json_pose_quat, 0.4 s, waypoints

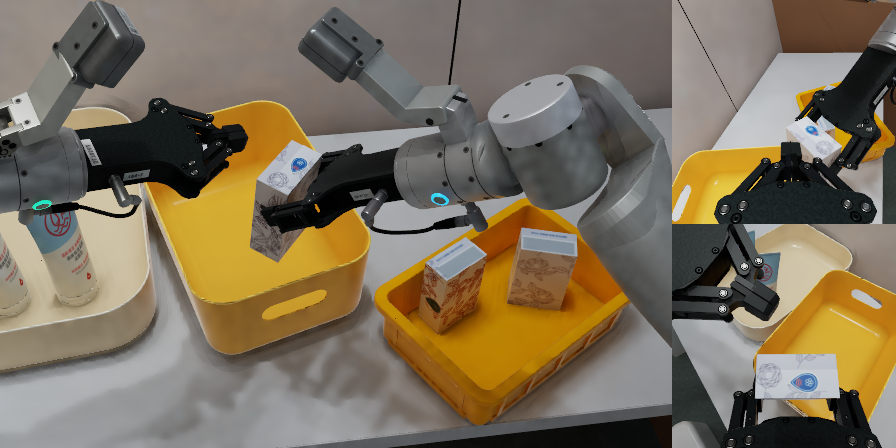R 544 -73 249, 52 64 -56, 78 -63 0, 54. L 553 -30 313, 35 -90 -25, -93 -30 -22, 0. Camera 12 -11 760, 68 -13 -72, -18 -98 1
{"right": {"position": [0.544, -0.073, 0.249], "rotation": [0.199, -0.799, -0.380, -0.422], "gripper": 0.054}, "left": {"position": [0.553, -0.030, 0.313], "rotation": [0.288, 0.597, -0.518, 0.540], "gripper": 0.000}}

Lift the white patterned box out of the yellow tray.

{"right": {"position": [0.546, -0.070, 0.250], "rotation": [0.200, -0.797, -0.381, -0.425], "gripper": 0.014}, "left": {"position": [0.551, -0.046, 0.311], "rotation": [0.297, 0.594, -0.529, 0.528]}}
